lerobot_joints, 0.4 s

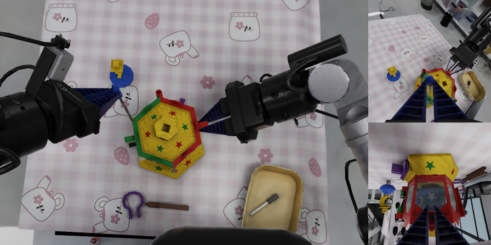R joints -40 -35 23 -85 -94 82 16, 340 -17 113, -17 75 -64, -97 -22 0, 11. L joints -6 92 4 -139 92 37 67, 359 142 281, 50 -63 -59, -56 -76 33, 12. Camera 162 15 968, 21 1 -98, 3 -100 0
{"right_j1.pos": -39.8, "right_j2.pos": -34.9, "right_j3.pos": 23.4, "right_j4.pos": -84.6, "right_j5.pos": -94.2, "right_j6.pos": 82.1, "right_j7.pos": 15.7, "right_grip.pos": 11, "left_j1.pos": -5.8, "left_j2.pos": 92.0, "left_j3.pos": 3.8, "left_j4.pos": -138.7, "left_j5.pos": 91.7, "left_j6.pos": 36.9, "left_j7.pos": 67.1, "left_grip.pos": 12}

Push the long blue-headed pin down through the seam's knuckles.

{"right_j1.pos": -39.8, "right_j2.pos": -34.9, "right_j3.pos": 23.4, "right_j4.pos": -84.6, "right_j5.pos": -94.2, "right_j6.pos": 82.1, "right_j7.pos": 15.7, "right_grip.pos": 0, "left_j1.pos": -26.7, "left_j2.pos": 85.1, "left_j3.pos": -13.4, "left_j4.pos": -135.4, "left_j5.pos": 81.5, "left_j6.pos": 40.9, "left_j7.pos": 72.8, "left_grip.pos": 0}
